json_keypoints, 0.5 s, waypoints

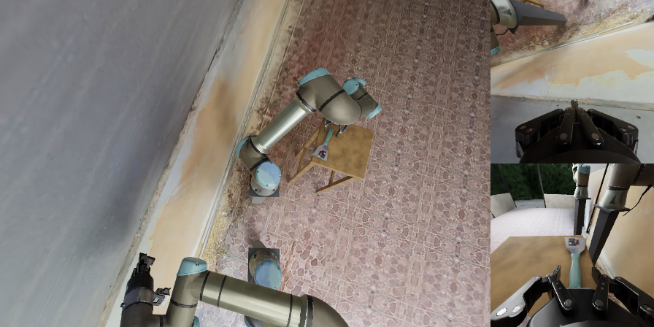R -393 -523 35, 32 73 -60, 92 -38 3, 70. L 455 130 452, 36 -52 -78, 54 79 -28, 0. Camera 100 1 1302, 1 -25 -97, -100 -3 0
{"right": {"points": [-431.4, -611.2, 107.5, -434.7, -506.1, 34.0, -351.2, -540.8, 36.3]}, "left": {"points": [411.6, 192.7, 544.7, 459.9, 138.2, 448.8, 449.2, 122.4, 454.5]}}

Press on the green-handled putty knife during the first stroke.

{"right": {"points": [-448.3, -648.5, 174.2, -451.9, -543.7, 100.4, -368.6, -578.4, 102.3]}, "left": {"points": [411.6, 192.5, 544.9, 460.0, 138.0, 449.1, 449.3, 122.1, 454.7]}}
